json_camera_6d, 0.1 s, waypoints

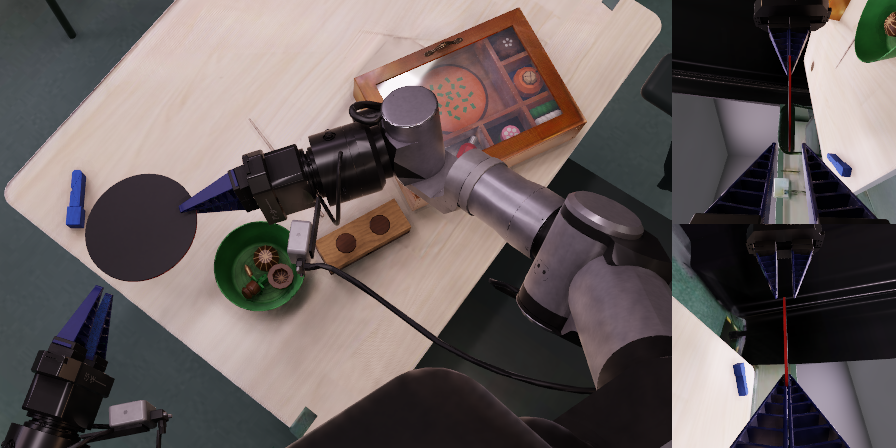R -176 -18 989, -94 35 0, -14 -37 -92, 3. L -270 86 960, 31 -89 33, 13 38 92, 27. Camera 1105, 0 -27 -96
{"right": {"position": [-0.176, -0.018, 0.989], "rotation": [0.322, 0.860, -0.396, -0.136, -0.371, -0.918], "gripper": 0.003}, "left": {"position": [-0.270, 0.086, 0.960], "rotation": [0.942, 0.240, -0.235, 0.132, 0.379, 0.916], "gripper": 0.027}}

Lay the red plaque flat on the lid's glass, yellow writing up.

{"right": {"position": [-0.156, -0.030, 0.982], "rotation": [0.325, 0.915, -0.238, -0.087, -0.222, -0.971], "gripper": 0.000}, "left": {"position": [-0.272, 0.090, 0.958], "rotation": [0.942, 0.248, -0.224, 0.118, 0.379, 0.918], "gripper": 0.028}}
